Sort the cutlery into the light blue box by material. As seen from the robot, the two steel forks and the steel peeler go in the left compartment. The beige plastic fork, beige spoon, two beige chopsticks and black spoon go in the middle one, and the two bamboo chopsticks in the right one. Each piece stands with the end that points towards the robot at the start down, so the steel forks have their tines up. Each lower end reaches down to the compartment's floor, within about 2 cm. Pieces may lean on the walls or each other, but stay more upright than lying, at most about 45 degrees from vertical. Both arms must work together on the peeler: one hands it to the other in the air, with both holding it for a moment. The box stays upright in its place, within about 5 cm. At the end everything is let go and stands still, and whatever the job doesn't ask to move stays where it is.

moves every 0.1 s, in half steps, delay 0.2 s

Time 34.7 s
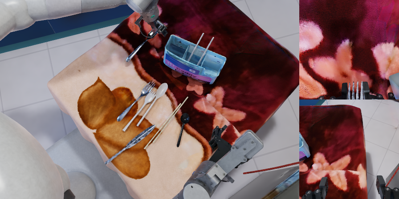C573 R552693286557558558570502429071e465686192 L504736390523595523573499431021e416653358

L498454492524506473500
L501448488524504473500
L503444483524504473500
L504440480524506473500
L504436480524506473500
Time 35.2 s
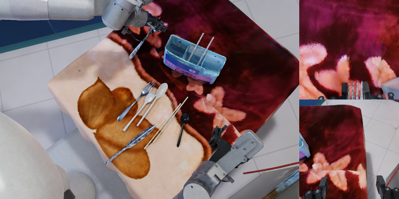C573 R552693286557558558570502429071e465686192 L505723388547578542570497428021e398656362

L505430478524504473500e456512492
L506428475524504473500e462514490
L507428472524504471500
L504426476524504471500
L505426473524506473500
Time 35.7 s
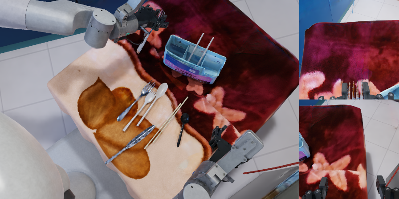C573 R552693286557558558570502429071e465686192 L507704384566551556566497425021e388657361

L507426472524504473500
L508430471524504473500
L511434468524504473500
L516444463524504473500e503526483
L519450457524506473500e511532477
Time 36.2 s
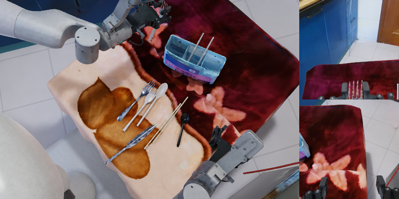C573 R552693286557558558570502429071e465686192 L509684378577518562563498422021e385659359

L525484450519504475500
L533510444518502478500
L529522450513504485500
L519544466507502492500
L512562479506500495500
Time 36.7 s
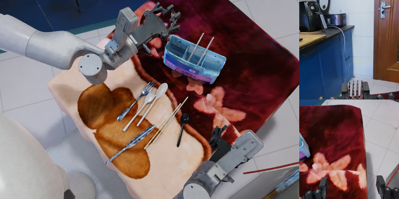C573 R552693286557558558570502429071e465686192 L516679366580490559559500420021e390667353

L509566478e513540458
L503568488e507536459
L499574494
L498566496
L500564496
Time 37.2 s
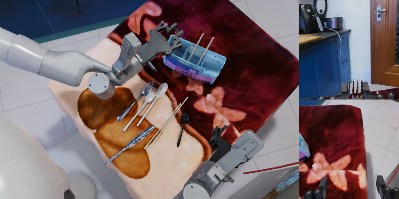C573 R552693286557558558570502429071e465686192 L517694362579486559560500420021e395675345

L501568497498500501500
L501564497
L508544512487502506500
L514528524478502511500
L514510529482500509500
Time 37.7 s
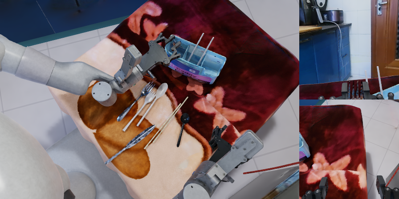C573 R552693286557558558570502429071e465686192 L518710363580491559559498420021e398678340

L511500517491500504500e496500500
L509502514491500504500e496502500
L507508514488500503500
L509502514490500503500
L507500514491500504500
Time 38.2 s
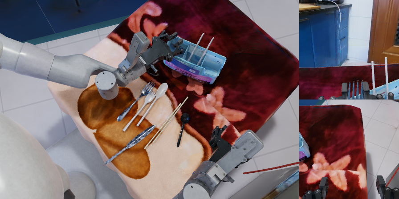C573 R552693286557558558570502429071e465686192 L520712368580503560560491420021e397677342

L508500512491500504500
L507500514493500504500
L508500512493502504500
L506498508
L504494503
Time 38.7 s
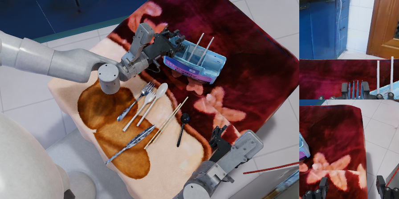C573 R552693286557558558570502429071e465686192 L522714371580512559560488421021e397676343

hold
hold
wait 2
L501498502500500500514
L501500502500500500512
L500500500500500500509
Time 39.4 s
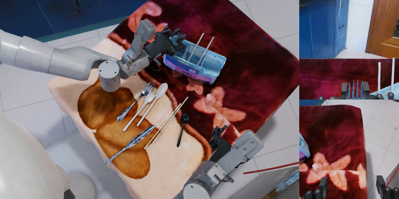C573 R552693286557558558570502429071e465686192 L522713371580512559560487421024e397676344

hold
hold
hold
hold
hold
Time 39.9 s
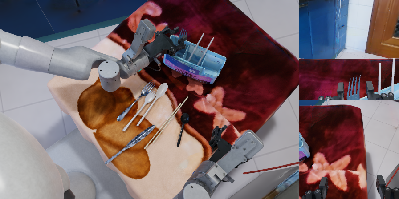C573 R552693286557558558570502429071e465686192 L522713371580512559560487421033e395675344

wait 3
L476492483
L455482466
L443482456
R486520518492498506500 L440486465497504508500
R474542537483496515500 L437492471494506514500
R470542548483496515500e542502535 L441490480493506517500
R472538547485496514460e577486507 L449496487492508520500
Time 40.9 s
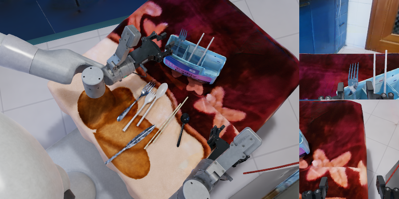C573 R549698289553565555571501430071e469686194 L508709364580517558560489420033e385673347

R472546543478494515460 L456498497492508520500e449470518
R477544540479496512460 L461498501494508519500e456470515
R477540544481496511475 L461500501492508520500
R469546546481494516486e557484544 L459500502493510521500
R473542544480494514495e552484548 L464496504494508519500
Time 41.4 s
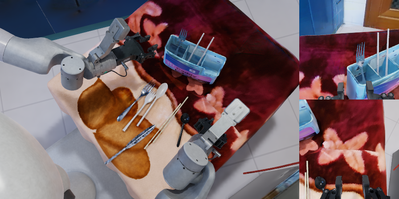C573 R542710300542579544572501431021e483684202 L497710362579536550556493417033e373664352

R478542542479496512500 L464496504494508519500
R472542547480496514500 L463498502493508521500
R470542548483496515500e528486562 L462496505493508521500
R474542546483496515500e528482562 L464494504494508519500
R475542544482496513500 L464496504494508519500
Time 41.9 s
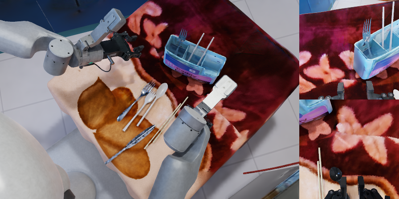C573 R534722310528591531575499434016e491681216 L486711362573555541550497414033e366654357

R474538542484496512500 L466498503494508519500
R482524527489498510500e526478536 L482494504496506511500
R486518522491498509500e535472525 L487496504497504508500
R497518517489498505500 L483498502495504509500
R490520520491498504500 L484498503497504508500
